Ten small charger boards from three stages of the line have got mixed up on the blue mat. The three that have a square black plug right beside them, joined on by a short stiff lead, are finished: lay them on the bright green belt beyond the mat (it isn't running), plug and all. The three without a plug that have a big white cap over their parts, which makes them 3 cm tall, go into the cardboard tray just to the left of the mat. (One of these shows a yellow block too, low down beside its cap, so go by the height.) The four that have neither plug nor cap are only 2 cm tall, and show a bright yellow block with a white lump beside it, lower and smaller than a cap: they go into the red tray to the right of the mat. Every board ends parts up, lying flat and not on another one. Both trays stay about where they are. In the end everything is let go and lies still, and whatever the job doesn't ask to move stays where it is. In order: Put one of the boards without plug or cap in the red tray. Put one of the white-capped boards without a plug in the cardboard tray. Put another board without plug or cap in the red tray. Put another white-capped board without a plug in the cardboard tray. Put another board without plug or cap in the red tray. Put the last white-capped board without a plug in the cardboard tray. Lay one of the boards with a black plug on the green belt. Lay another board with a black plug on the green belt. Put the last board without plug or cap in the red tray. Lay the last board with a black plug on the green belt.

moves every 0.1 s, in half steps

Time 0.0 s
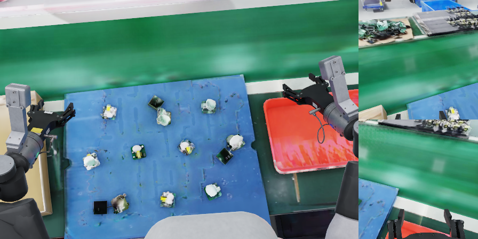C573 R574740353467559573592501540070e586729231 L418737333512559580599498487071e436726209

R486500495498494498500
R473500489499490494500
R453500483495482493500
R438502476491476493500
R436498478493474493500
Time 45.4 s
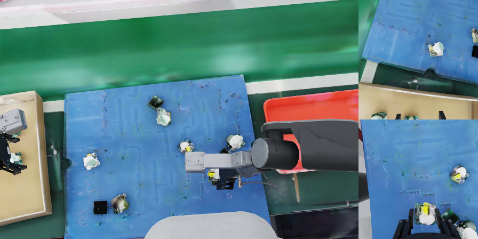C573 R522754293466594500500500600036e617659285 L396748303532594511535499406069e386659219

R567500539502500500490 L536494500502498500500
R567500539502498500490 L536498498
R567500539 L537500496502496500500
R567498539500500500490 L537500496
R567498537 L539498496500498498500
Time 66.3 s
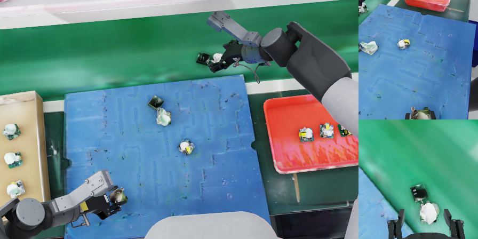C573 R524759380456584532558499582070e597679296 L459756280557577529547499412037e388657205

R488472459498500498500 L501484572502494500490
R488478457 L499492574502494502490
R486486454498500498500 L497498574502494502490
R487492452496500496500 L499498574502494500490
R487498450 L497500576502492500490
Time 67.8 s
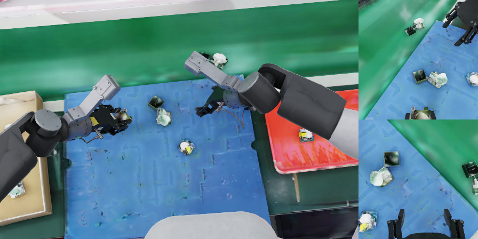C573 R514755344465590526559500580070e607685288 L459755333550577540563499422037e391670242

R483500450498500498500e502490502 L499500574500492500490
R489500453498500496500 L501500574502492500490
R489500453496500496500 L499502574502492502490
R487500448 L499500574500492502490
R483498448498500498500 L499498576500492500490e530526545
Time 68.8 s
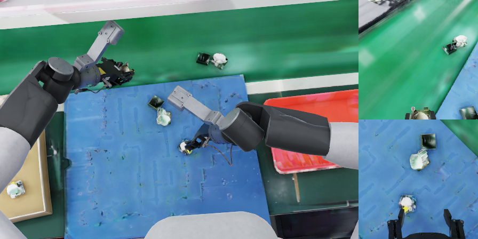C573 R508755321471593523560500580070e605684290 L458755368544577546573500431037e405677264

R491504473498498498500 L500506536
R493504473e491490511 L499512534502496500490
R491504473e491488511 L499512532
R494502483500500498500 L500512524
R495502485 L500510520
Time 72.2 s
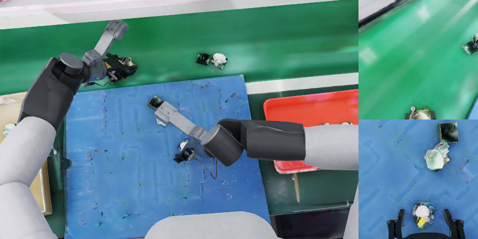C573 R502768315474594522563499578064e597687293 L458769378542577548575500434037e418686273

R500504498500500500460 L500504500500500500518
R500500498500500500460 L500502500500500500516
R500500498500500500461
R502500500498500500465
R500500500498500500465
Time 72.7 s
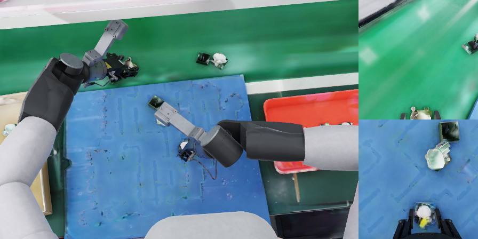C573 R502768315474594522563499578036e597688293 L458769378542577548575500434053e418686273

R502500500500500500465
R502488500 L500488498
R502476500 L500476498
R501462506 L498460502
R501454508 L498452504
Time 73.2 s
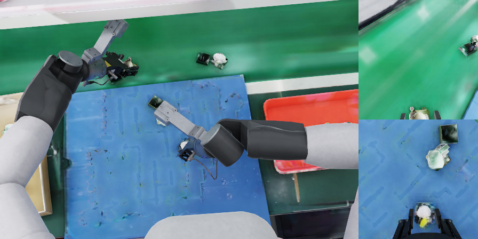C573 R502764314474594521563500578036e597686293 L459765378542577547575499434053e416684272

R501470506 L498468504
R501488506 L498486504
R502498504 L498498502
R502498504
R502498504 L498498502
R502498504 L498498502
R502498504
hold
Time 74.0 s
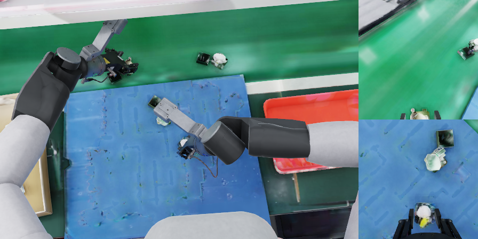C573 R501761315474594522563499578036e598685294 L459762378542577548575500434053e415682272

hold
hold
hold
R508488501 L500488496500498500517
R514476501 L503478492500498500517
R534468505500496500490 L512470479500494500511
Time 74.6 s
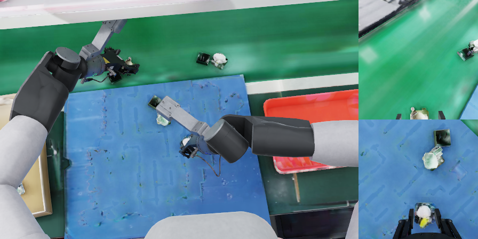C573 R504758315474594521562500578036e600683293 L458760377540578549577500436068e413682270

R551468509500492500490 L519468466500488500500
R565478512502492500490 L531476455500486500500
R569486513502492500490 L533484449498486500500
R571494509500492500490 L534492445496486500500
R571496511500492500490 L531496447498484500500
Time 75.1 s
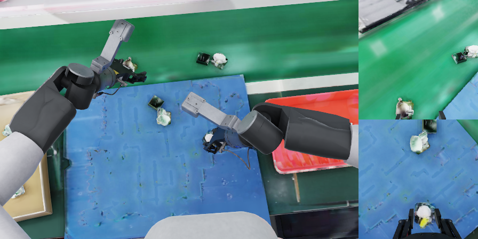C573 R519754317471594519555500583036e614676285 L464755367531578553586501449069e406683263

R571498509500492500490e552462461 L533500447498484500500e493534469
R571500509500492500490e548460463 L534502445496484500500e497538472
R571500509500492498490 L536502445496484500500
R571500509500492498490 L533502447498484500500
R571500509500492500490 L533502447498484500500
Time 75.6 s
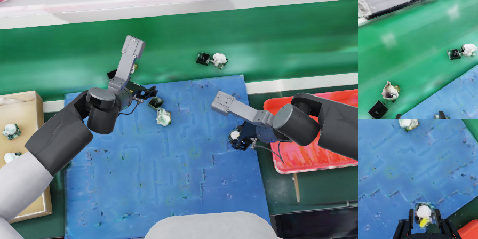C573 R537754319470594516547500588036e625668275 L470755354521580556593501464069e406691257

R571502509500492500490 L533502447496484498500
R573502509500492500490 L537500447496486498500
R571500509500492500490 L537500449498486500500
R571500509500492498490 L537500449498484500500e521540486
R571502509500492498490 L537500447498484498500e523542486
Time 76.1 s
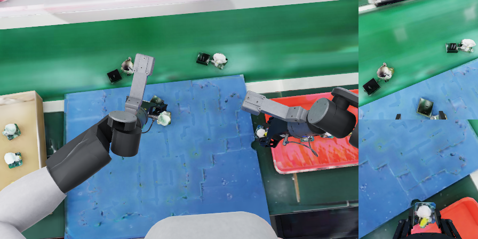C573 R554754321469594513539500592036e632663265 L476755342511581557598502479069e408698254

R569506509500494500490 L540502446496484496500
R565508508500494500490 L535504451496486498500
R544508506 L527502469498492498500
R532510503500498500490 L523504474498492498500
R528514501500494500490 L519504474498492500500
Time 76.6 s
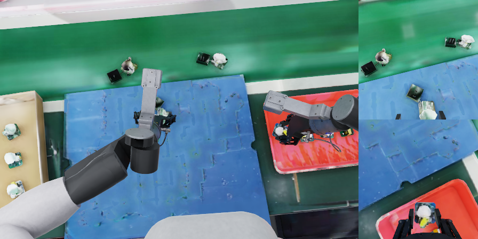C573 R566755323468594512534499594036e635662259 L481755333504582556600501491069e413704252

R530516501 L523504472498494498500
R524514500 L518504478498494498500
R520512498498498500490 L514504483
R512508497 L511502489
R506510499 L507502491500498498500
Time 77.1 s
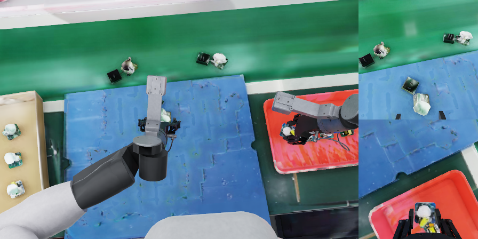C573 R571757324468594512533500595036e635662257 L484756330503583556600500495069e415706252

R504514496 L507504491e499494508
R506516497 L509504489500498500500e499492510
R504514498500496500490 L507502493
R504514498 L509502491500498500500
R502512496 L509502493
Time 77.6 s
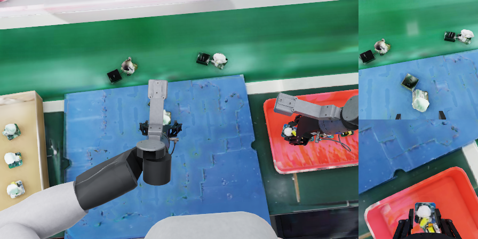C573 R572760324467594511532499595036e635662258 L485757328501583556600501497069e415706253

R500508496 L507502495
R498504498 L504500498e497494506
R496502498
R496502496
R498502496
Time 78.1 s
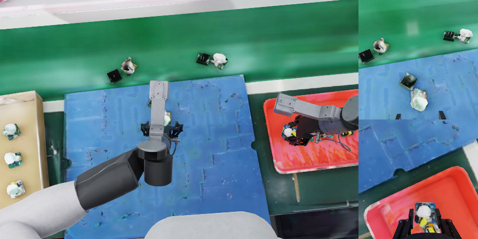C573 R572760324468594511531500595036e635662258 L486757327501583556600500497069e415705254

R498502498
hold
hold
R498502498
R498502498
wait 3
R500510498 L500508518
R500518498 L501518534
R500522498 L498526542
R500522500 L498530540
R500526500 L499534530
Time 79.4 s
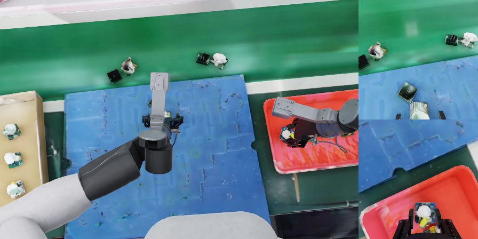C573 R572765324468594511531499595036e634663259 L486762335502583556600500497069e418705256

R500530500 L500536522
R500524498 L499530510
R500518498 L498522502
R500508500500500500518 L500512498498498500460
R500502500500500500518 L502506498498498500460
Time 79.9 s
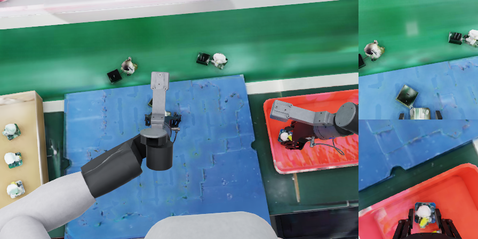C573 R572770324468594511531500595043e634664261 L486767337501583556600500498048e419706257

R500500500500500500516 L502504500500500500460
L500504500500500500461
L498502498500500500464
L498502498500500500464
L498504498500500500464
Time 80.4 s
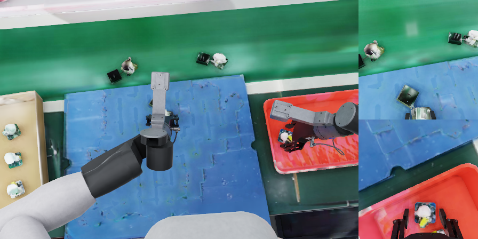C573 R572770324468594511531500595053e634664261 L486767337502583556600500497037e419706257

R500488500 L500492500
R500476500 L500480498
R502462502 L500462500
R501454506 L498454502
R501468506 L500470504
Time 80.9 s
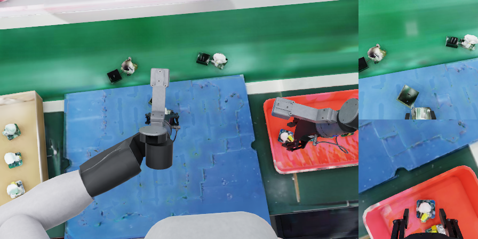C573 R572763323468594510530500595053e635663259 L486761337502583556600499497037e418705257

R501486506 L498488504
R504496502 L498500502
R504498500
hold
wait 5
R500492502500502500517 L501488508
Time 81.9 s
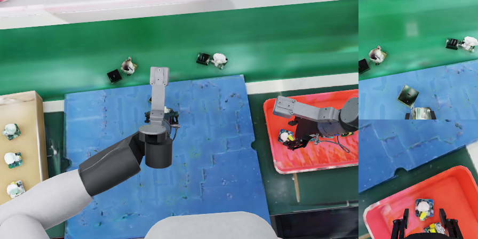C573 R572762324468594511531500595056e635662258 L486760337502583556600500497037e418705258

R500484502500502500517 L500478518
R500474502500500500511 L502474544
R500468500 L502476562
R500464502 L503482573
R502464502 L503488573
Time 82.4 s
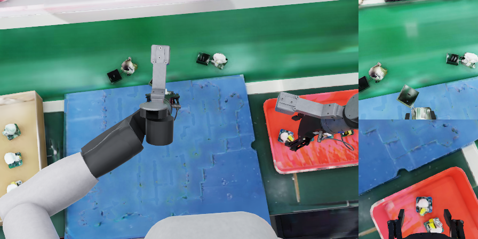C573 R573755323468594510531500595070e636661256 L486755350502583556600500497037e423702265

R502466502 L501496572
R502466502 L501498572
R504466500 L501500572
R506468501 L502502566
R504478500 L502502544
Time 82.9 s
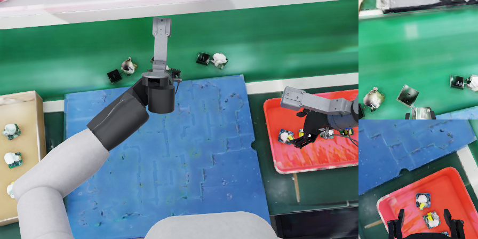C573 R573748323468594511531500595070e637660253 L486755367502583556600500497037e430698273

R506484501 L501508534
R508488499 L501514532
R508490499 L501514528
R506492499 L502510522
R506492499 L502508518
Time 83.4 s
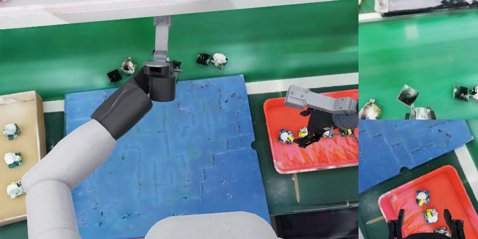C573 R575745323468594511531500595070e637660251 L486758374502583556600500498037e435697276

R504494498 L501504510
R504498498 L501506506
R504500498 L501510506
R506500499 L501512506
R506500499 L501512506
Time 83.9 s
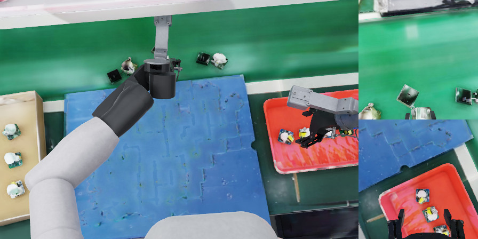C573 R576744322468594511531500595070e638660250 L486760376502583556600500497037e436696277

R506500499 L501510508
R504500498 L501508506
L502504502
hold
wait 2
L502518500
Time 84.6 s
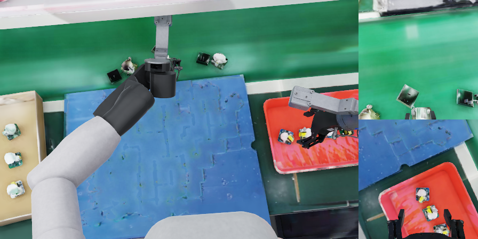C573 R577744322468594511531500595070e638660249 L487761377502583556600500497037e438696278

L502536500
L498542496
L498538496
L500526498
L500520496
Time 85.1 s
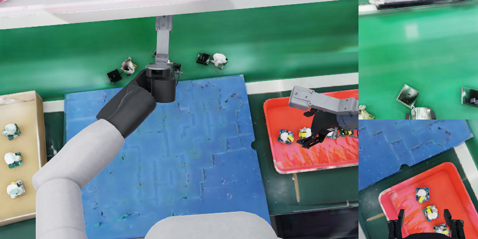C573 R577744322468594511531500595070e638660249 L487769377502583556600500497037e440698277

L500510498498498500518
L500506498498498500518
L500502500500500500515
hold
hold
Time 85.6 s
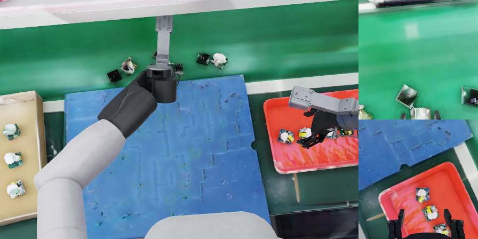C573 R577744322468594511531500595070e638660249 L487769377502583556600500498052e440698277

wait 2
L498490498
L500476498
L502462500
L502454502
L500456500500500500518
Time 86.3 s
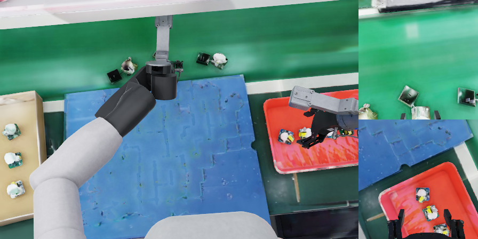C573 R577744322468594511531500595070e638660249 L487763377501583555600500498055e438697277

L501460494500500500518
L505460472500500500512
L507460452e474522475
L509478449e479528472
L510496457
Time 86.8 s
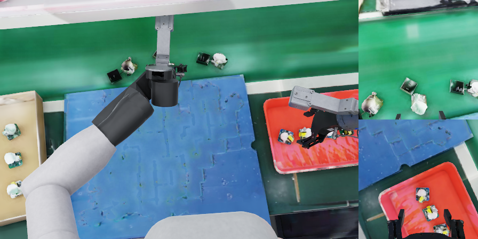C573 R577744322468594511531500595070e638660249 L488755369501583556600500498069e433699274

L506502464
L505500472
L502500478
L503500488
L501502490
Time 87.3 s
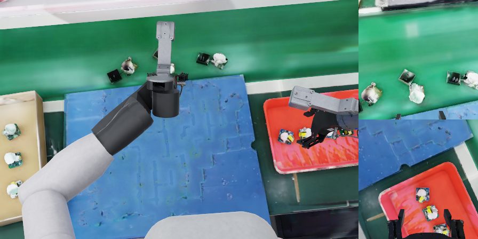C573 R577744322468594511531500595070e638660249 L488755363501583555600500498069e431701271

L501502488
L502504484
L502504484
L502504484
L501504490
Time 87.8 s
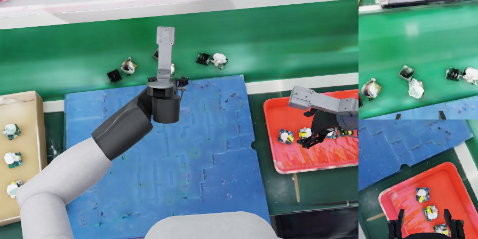C573 R577744322468594511531500595070e638660249 L489756360501583555600500498069e430703269

L500502496
hold
hold
L495498487504502500500
L490496475506502501500
L484498454508502499500
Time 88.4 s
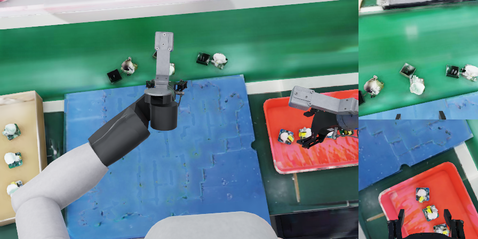C573 R577744322468594511531500595070e638660249 L487755357502581558600500497069e426703266

L480496442512504499500
L474498433512506501500
L476496433512506499500
L478494434512504499500
L478496434512504499500
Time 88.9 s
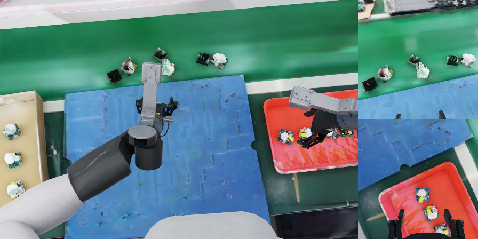C573 R577744322468594511531500595070e638660249 L481753342504573568600500494069e413704252

L478498434512506499500
L478498434512506499500
L479498432510506499500e461492430
L480498436510504499500e464490432
L486502456506502499500
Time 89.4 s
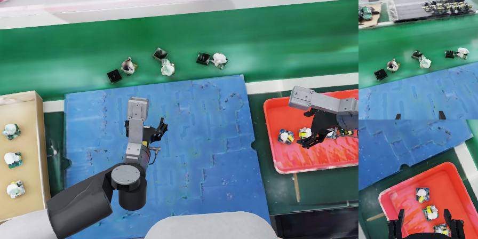C573 R577744322468594511531500595070e638660249 L476751327507565576600501490069e403701238

L491502465504502498500
L489496469504502498500
L491500467504504498500
L492500475
L494502477502502500500
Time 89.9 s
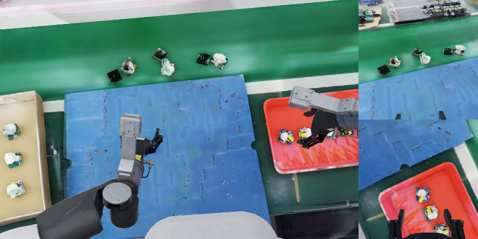C573 R577744322468594511531500595070e638660249 L473750321509562578599500488069e399697231

L496498483
L496500483502502498500
L495498485
L496500483502500500500
L499500488
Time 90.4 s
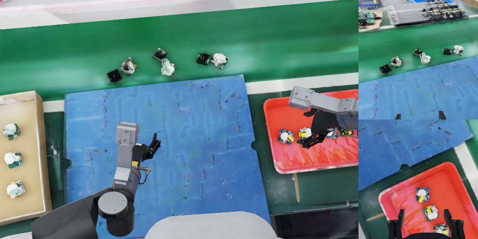C573 R577744322468594511531500595070e638660249 L472750317510560580599500488069e397695229

L499502492
hold
hold
hold
hold
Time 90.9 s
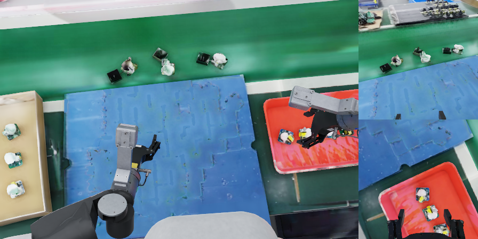C573 R577744322468594511531500595070e638660249 L472750317510560580599500488069e397695228

hold
hold
hold
hold
hold
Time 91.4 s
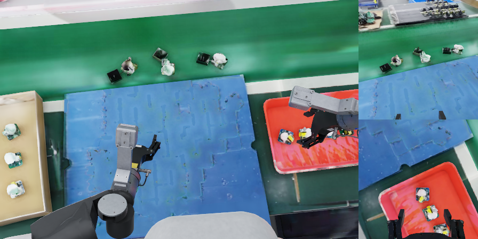C573 R577744322468594511531500595070e638660249 L472750317510560580599500488069e397695228

hold
hold
hold
hold
hold
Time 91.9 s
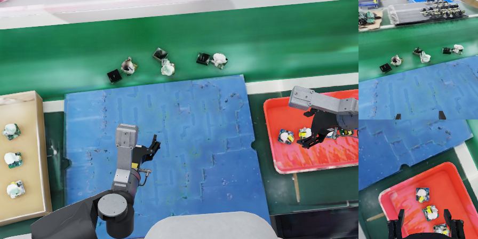C573 R577744322468594511531500595070e638660249 L472750317510560580599500488069e397695228

done
